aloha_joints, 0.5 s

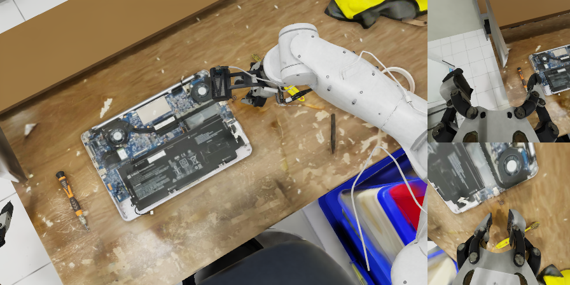R joints -40 -42 37 -83 -36 -38 61, 464 -236 50, 16 34 -93, 91 -41 0, 33. L joints 87 -74 -113 -118 56 -24 -64, 465 352 220, 82 -20 -54, -25 -97 -1, 120. Camera 212 -17 1142, 16 -9 -98, -48 -88 0
[1.515, -1.299, -1.966, -2.066, 0.985, -0.422, -1.112, 1.00, -0.690, -0.730, 0.639, -1.447, -0.621, -0.664, 1.073, 0.28]

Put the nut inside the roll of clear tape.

[1.515, -1.299, -1.966, -2.066, 0.985, -0.422, -1.112, 1.00, -0.661, -0.784, 0.608, -1.375, -0.657, -0.730, 1.063, 0.28]
